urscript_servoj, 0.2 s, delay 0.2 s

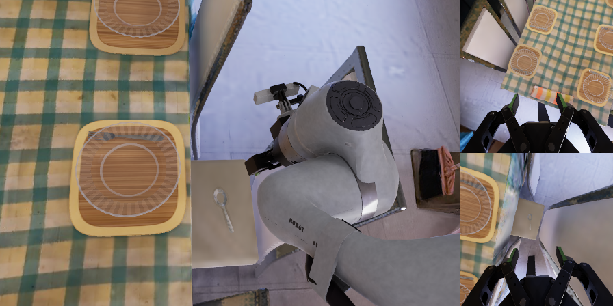R joints -6 17 -1 -119 -4 147 -2, 627 -467 149, 18 -6 -98, -2 -100 6, 88. L joints 5 -63 7 -161 2 126 9, 348 446 392, 48 0 -88, 1 -100 1, 87. Camera 427 -166 859, 32 -28 -91, -39 -91 15
servoj([-0.1068, 0.3047, -0.0146, -2.0831, -0.0717, 2.5650, -0.0346]) # right
rq_move(0) # right
servoj([0.0845, -1.0944, 0.1174, -2.8023, 0.0268, 2.1924, 0.1571]) # left
rq_move(1) # left

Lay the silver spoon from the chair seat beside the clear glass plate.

servoj([-0.1234, 0.8057, 0.0219, -1.7695, -0.0719, 2.6725, 0.0142]) # right
